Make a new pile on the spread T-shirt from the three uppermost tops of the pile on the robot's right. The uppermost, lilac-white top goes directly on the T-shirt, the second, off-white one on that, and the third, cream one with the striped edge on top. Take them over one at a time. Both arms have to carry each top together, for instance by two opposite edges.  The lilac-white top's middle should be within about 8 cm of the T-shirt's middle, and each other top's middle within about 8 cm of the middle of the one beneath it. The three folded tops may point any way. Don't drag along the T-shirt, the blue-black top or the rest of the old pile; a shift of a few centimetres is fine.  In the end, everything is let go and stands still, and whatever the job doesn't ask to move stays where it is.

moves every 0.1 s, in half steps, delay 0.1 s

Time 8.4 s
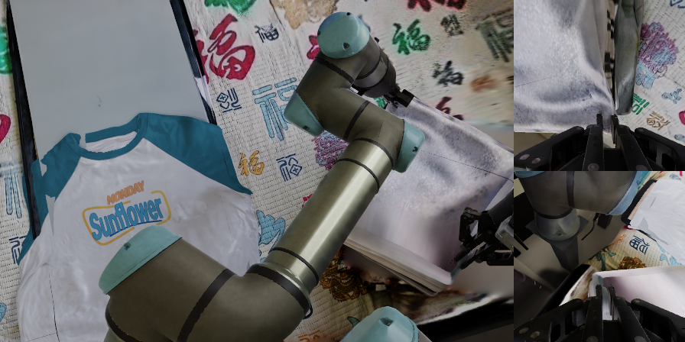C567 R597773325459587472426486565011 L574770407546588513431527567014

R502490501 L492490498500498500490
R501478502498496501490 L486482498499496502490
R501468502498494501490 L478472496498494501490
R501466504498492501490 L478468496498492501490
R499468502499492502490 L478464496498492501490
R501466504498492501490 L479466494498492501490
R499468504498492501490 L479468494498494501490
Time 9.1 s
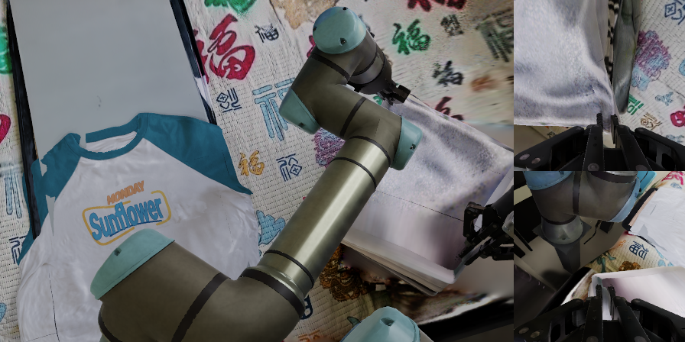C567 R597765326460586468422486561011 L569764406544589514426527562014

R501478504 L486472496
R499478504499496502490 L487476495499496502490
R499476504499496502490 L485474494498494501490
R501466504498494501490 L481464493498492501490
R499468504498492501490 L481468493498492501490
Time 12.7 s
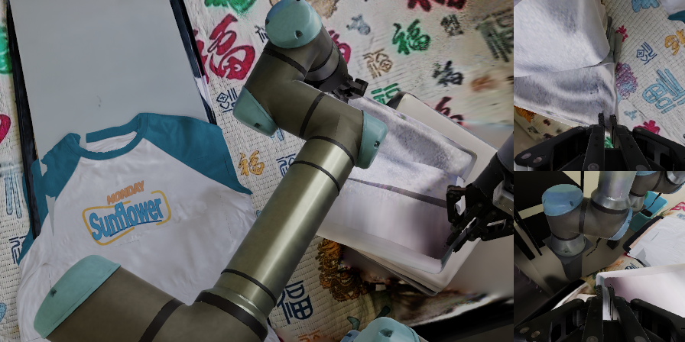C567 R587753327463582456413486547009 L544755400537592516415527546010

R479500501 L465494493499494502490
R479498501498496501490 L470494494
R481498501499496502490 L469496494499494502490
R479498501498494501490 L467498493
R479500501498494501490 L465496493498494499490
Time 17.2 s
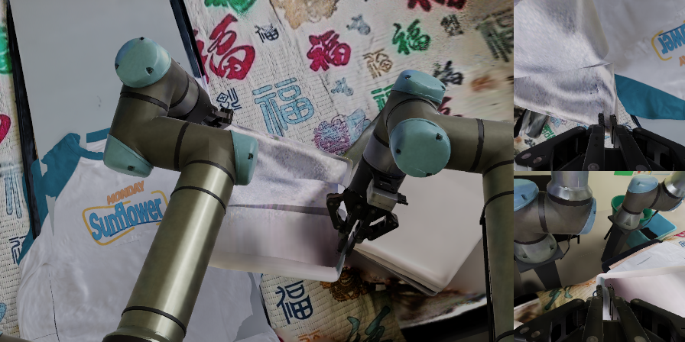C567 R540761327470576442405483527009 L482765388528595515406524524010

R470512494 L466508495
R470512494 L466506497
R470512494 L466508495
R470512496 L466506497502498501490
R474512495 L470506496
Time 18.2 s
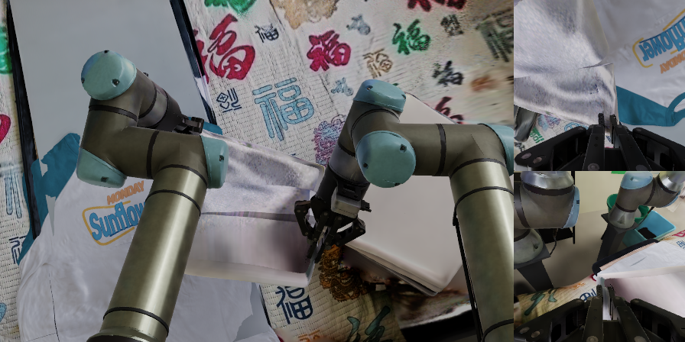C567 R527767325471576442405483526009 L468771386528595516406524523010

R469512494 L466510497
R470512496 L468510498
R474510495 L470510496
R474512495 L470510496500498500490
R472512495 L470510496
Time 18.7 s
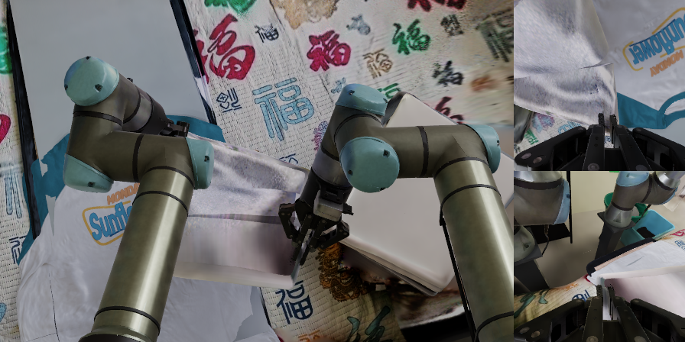C567 R521769325470576442405483526009 L462772385528595516406524523010

R469514494 L468512498
R470512494500498500490 L468512498
R470512494 L466512495
R470512494 L466512495
R469514494 L466512495
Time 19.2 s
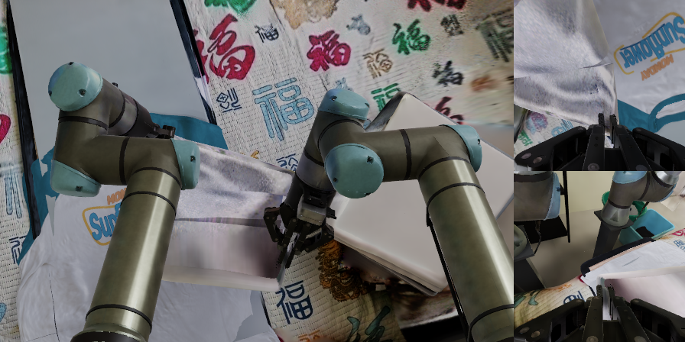C567 R514772324471576442405483526009 L454775384528595516405524522010

R472512495 L471512499
R474512495 L472512497
R472510495 L470512496
R470512494498498501490 L466512495500498500490
R469512494 L466512497
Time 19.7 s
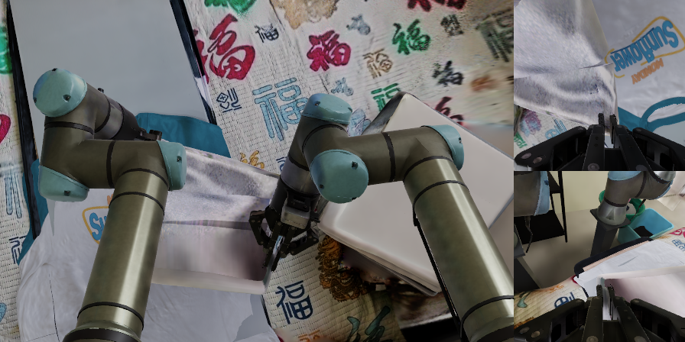C567 R508774323471576442405483525009 L449778383528595516405524522010

R470512496 L468512498
R470512496 L468512498
R470512496 L468510496
R474512495 L470510496
R472510495 L470510496
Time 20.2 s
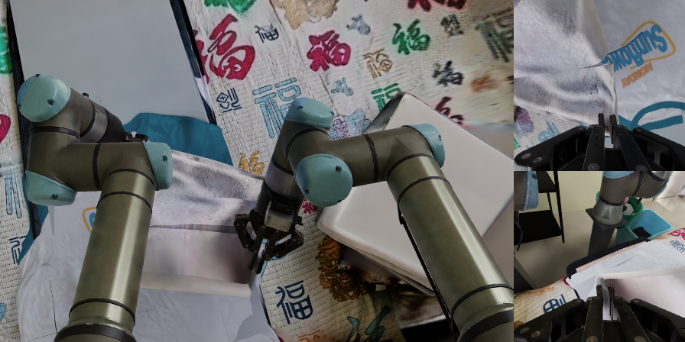C567 R502777323471575441405483525009 L442780383527595516405524521010

R472510497 L470512496
R470512494 L468512496
R470512496 L468512496499498502490
R470512496 L468512498
R468512496 L466512497
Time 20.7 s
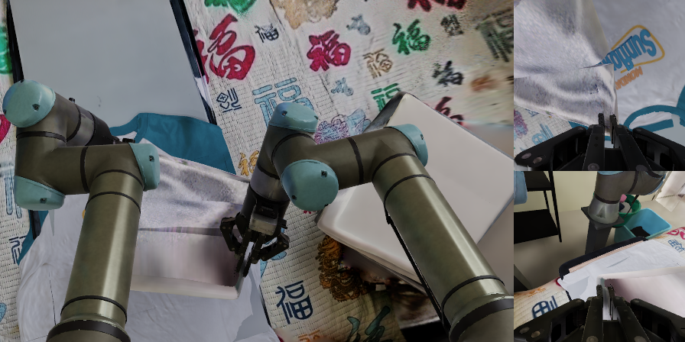C567 R495779322471575441405483525009 L435783382527595516405523520010

R470512496 L466512497
R472512495 L469508498
R474512495498498499490 L471508499
R474514495 L471510499
R472514497 L469512498
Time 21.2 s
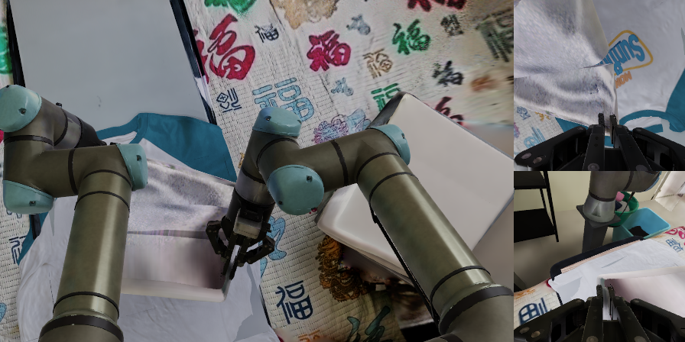C567 R489782321471575440404483524009 L429786381527595516405523520010

R470516496 L469514498
R470516494 L468514498
R470516494 L469514498
R472516495 L469514498
R476512496 L475510500
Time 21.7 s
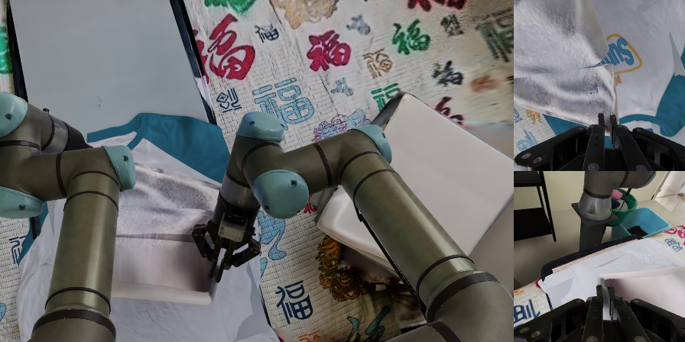C567 R482786321472575440404483524009 L422790380527595516405523520010

R478516496 L477512500
R478518496 L477516500
R476524496 L473522499
R476524496 L474522497
R478524496 L474524497
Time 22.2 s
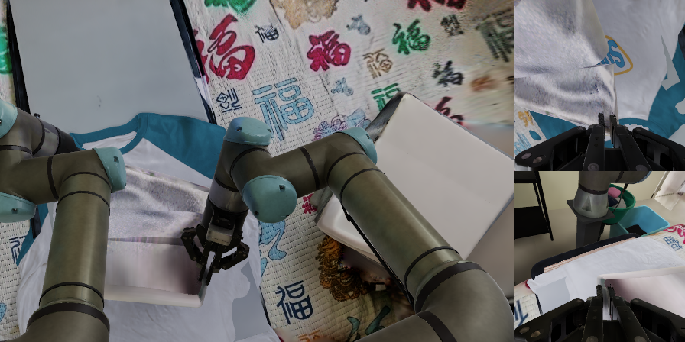C567 R478790320472575440404483524009 L417793379527595516405523520010

R478524496 L476524498500498500490
R478524496 L476524496
R482520497 L480516497
R486518498 L485518496
R488518499 L488518497
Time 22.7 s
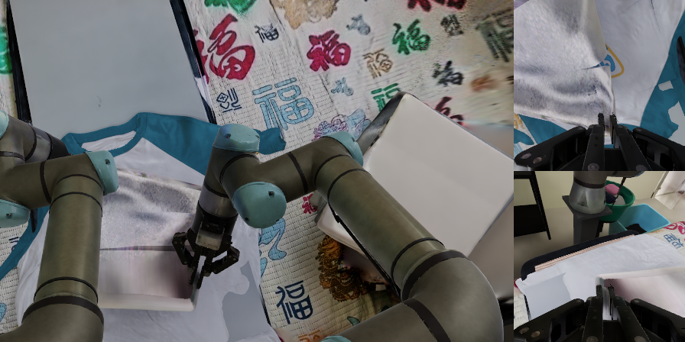C567 R474794320472575440404483524010 L413798379526595516405523519010

R486520498 L488520499
R488520497 L488518497
R490516497 L488518497
R492516500 L490516497
R492514500 L490516497
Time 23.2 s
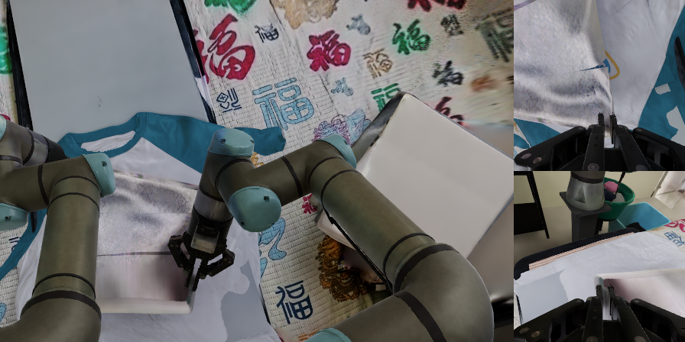C567 R471798319472575440404483524010 L410802379527595516405523519010

R492514498 L492514498
R492510498 L493512496
R494510498 L493512496
R494510498 L492510498
R496508499 L492510498
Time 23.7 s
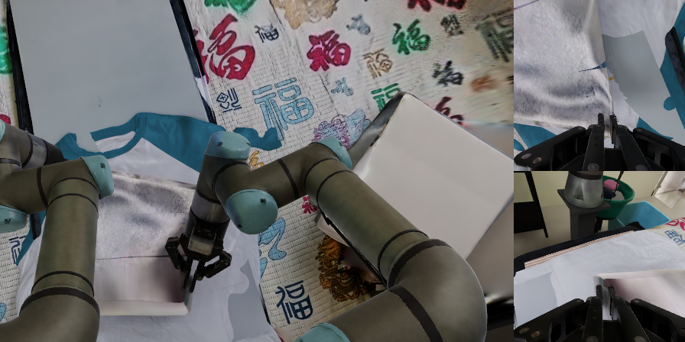C567 R470800319472575440404483524010 L409804378527595516405523519011

R494508498 L492508498
R496508499 L492506498
R497508497 L494506498
R499506498 L494506498
R499506498 L494508498
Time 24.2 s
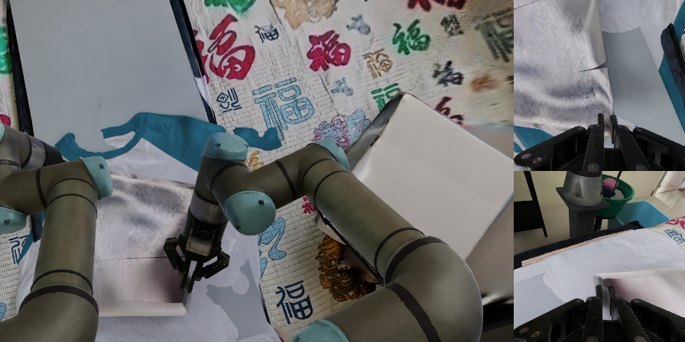C567 R469802319471575440404483524010 L409805378527595516405523519011

R497506497 L492508498
R497506497 L492508498
R497506497 L492506498
R499508498 L492506500
R499508498 L492506500
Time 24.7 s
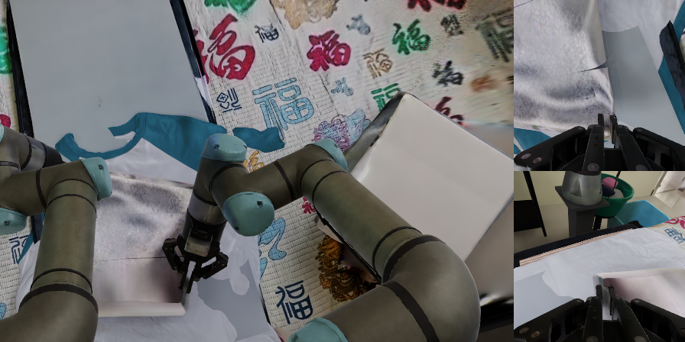C567 R468803319471575440405483524010 L408806378527595516405524520011

R499508498 L492506500
R499506496 L494506498
R499506496 L494506498
R499504496 L494504498
R501504496 L494504498
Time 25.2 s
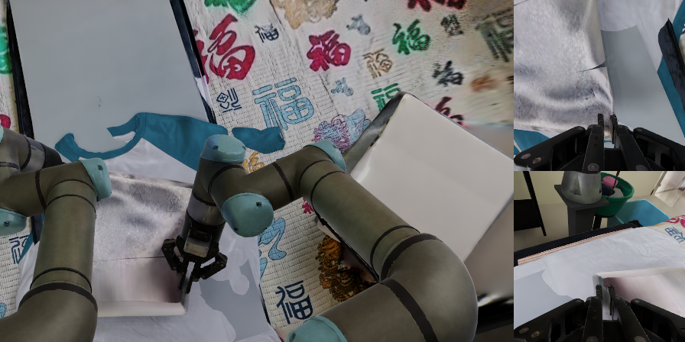C567 R468804319471575440405483524010 L407807378527595516405523520011

R501502496 L494502498
L496502499
L496502499
L496502499
L496502499
L496502499
L496502499
L496502499
L496502499
L496502499
L496502499
R501502496498498499519 L496500499500500500518
R501502496498498499519 L496500499500500500518
R501502496498498499519 L496500499500500500518
R500500500500500500511 L500500500500500500511
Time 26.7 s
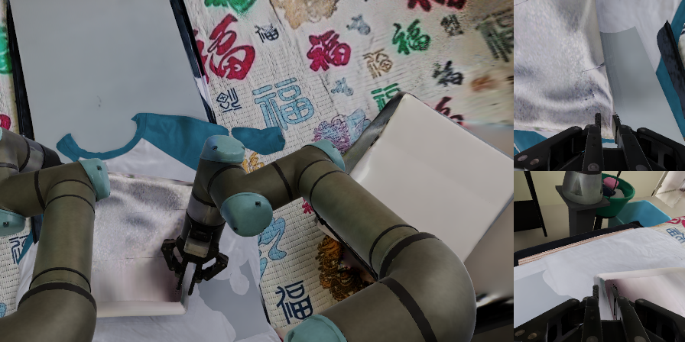C567 R468804319472575440404483524029 L407807378527595516405523519029

hold
hold
hold
hold
hold
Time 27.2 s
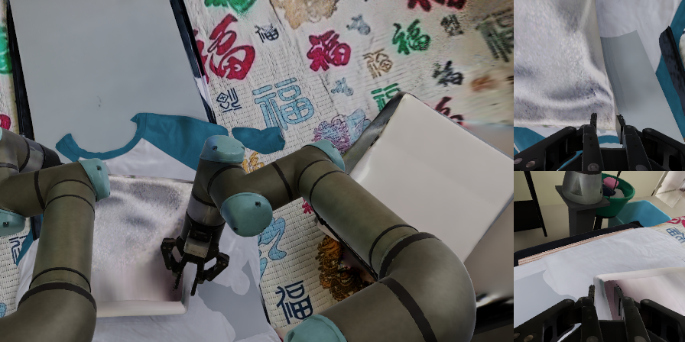C567 R468804319472575440404483524029 L407808378527595516405523519029

hold
hold
R500488500 L500494500
R500476500 L498488499
R502466501 L498482499
R501464502 L496478501
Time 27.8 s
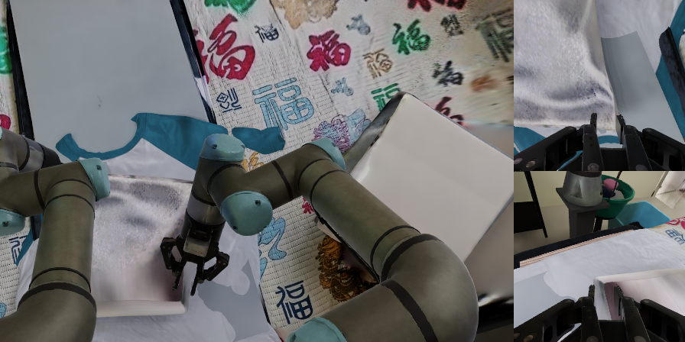C567 R468801319472575439404483524029 L407807378527595516405523519029

R503464503 L496478501
R501464502 L496478501
R504466501 L498478499
R502470501 L498480499
R501470502 L498480499
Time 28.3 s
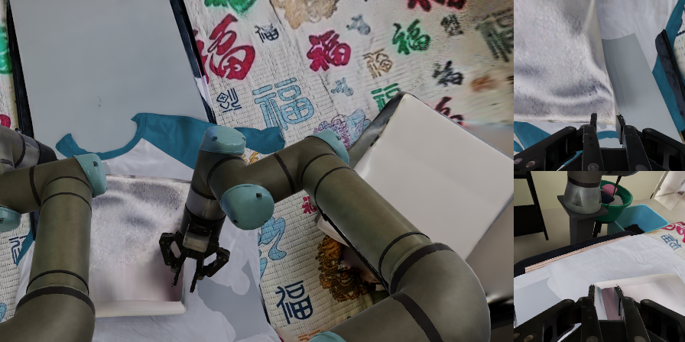C567 R469793319472575439404483524029 L406802378527595516405523519029

R501468502 L496480501
R501466502 L496478501
R504466501 L496478501
R501466502 L498478499
R503464503 L496478499
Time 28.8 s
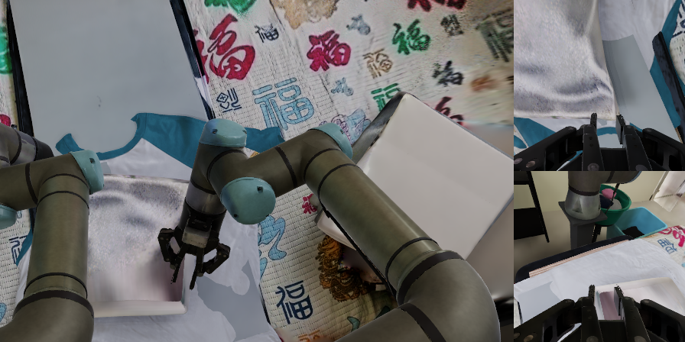C567 R469787319472575439404483524029 L406799378527595516405523519029

R501464502 L496478499
R504470501 L496480501
R502470501 L498480501
R502470501 L498480501
R501464502 L496478499
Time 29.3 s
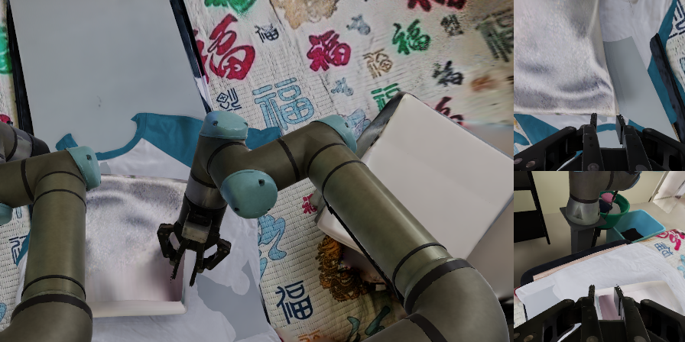C567 R469780319472575439404483524029 L405796378527595516405523519029

R501464502 L496478499
R503464503 L496478499
R504466501 L498478499
R504466501 L496478499
R502470501 L498480499
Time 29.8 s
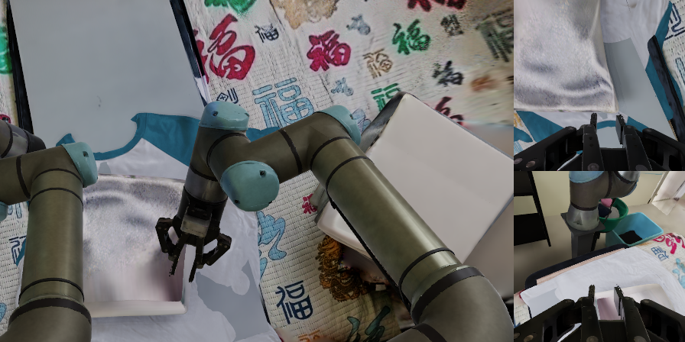C567 R470772319472575439404483524029 L405792378527595516405523519029

R499482502 L498486501
R500492500 L499492502
L499496502
hold
hold
